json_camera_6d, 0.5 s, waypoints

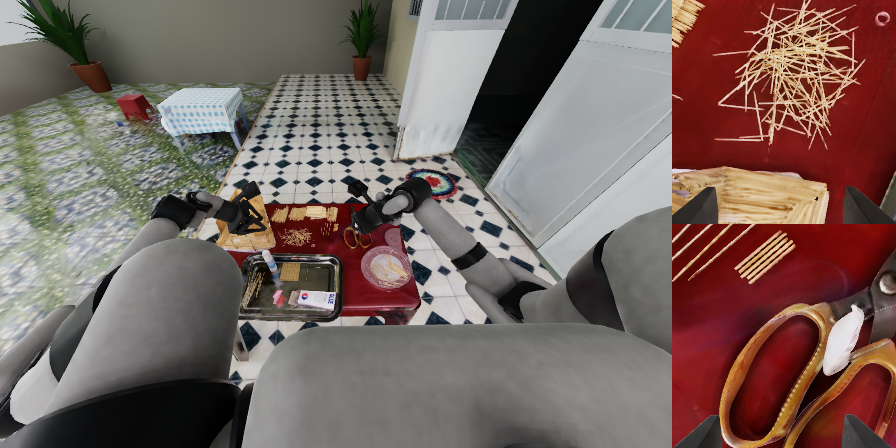R 73 -1 666, -37 25 90, 77 -46 44, 41. L -232 -2 654, 60 30 75, 44 65 -62, 44. Base. Camera 580, 0 -69 -72
{"right": {"position": [0.073, -0.001, 0.666], "rotation": [-0.522, -0.853, 0.026, 0.770, -0.458, 0.445], "gripper": 0.041}, "left": {"position": [-0.232, -0.002, 0.654], "rotation": [0.671, -0.696, -0.255, 0.442, 0.652, -0.616], "gripper": 0.044}, "base": [0.000, 0.000, 0.000]}

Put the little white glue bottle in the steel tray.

{"right": {"position": [0.086, -0.008, 0.685], "rotation": [-0.471, -0.881, 0.053, 0.814, -0.410, 0.412], "gripper": 0.042}, "left": {"position": [-0.232, -0.002, 0.654], "rotation": [0.671, -0.696, -0.255, 0.442, 0.651, -0.617], "gripper": 0.045}, "base": [0.000, 0.000, -0.001]}
